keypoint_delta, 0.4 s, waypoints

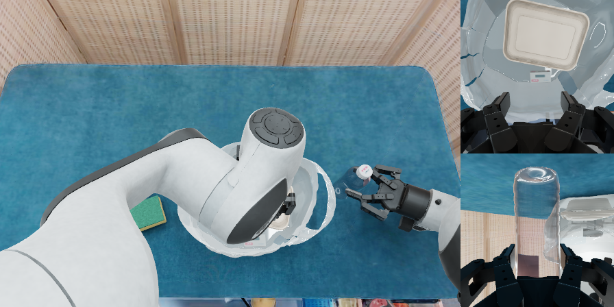R 316 746 233, -87 21 45, -46 0 -89, 53. L 58 669 136, 0 99 -13, 100 0 -2, 68. Camera 848, 0 92 38, 100 -1 0

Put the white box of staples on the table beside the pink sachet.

R500500500481500464518500535 L508621475506500501497501496
